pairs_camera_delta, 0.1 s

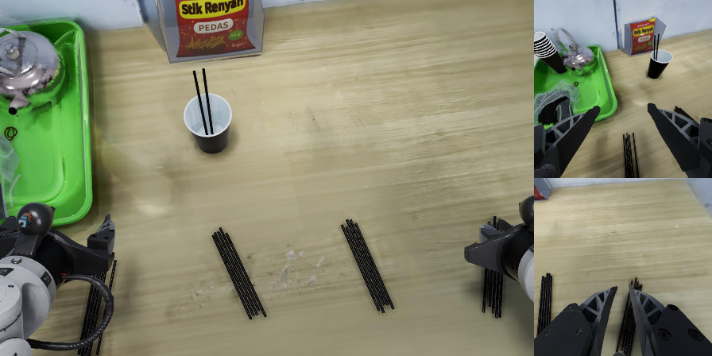R 323 69 942, -7 -23 97, 100 -6 5, 24. L -251 50 874, 10 -40 91, 99 13 -5, 81. Camera 980, 0 -35 -94

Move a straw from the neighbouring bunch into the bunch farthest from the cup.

R: position x=+1 y=-39 z=-14 rotation rx=+5.0 ry=-2.4 rz=-6.5 grip=+42 | L: position x=+0 y=+0 z=+0 rotation rx=+0.0 ry=+0.0 rz=+0.1 grip=+1
